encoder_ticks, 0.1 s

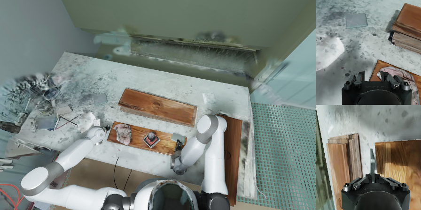R joints -144 -85 56 130 -68 11 -78, 398 -142 116, 72 -10 -69, -65 27 -72, 7. L joints 120 14 -58 -108 -125 22 -37, 513 413 160, 52 8 -85, 15 -99 0, 40. Camera 55 40 1355, 47 -2 -88, -3 -100 1
414,1078,2684,3523,1269,2171,1161,7,3419,2206,1390,819,625,2294,1632,40

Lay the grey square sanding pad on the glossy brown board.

359,1079,2658,3520,1174,2200,1133,0,3419,2206,1390,819,625,2294,1632,40
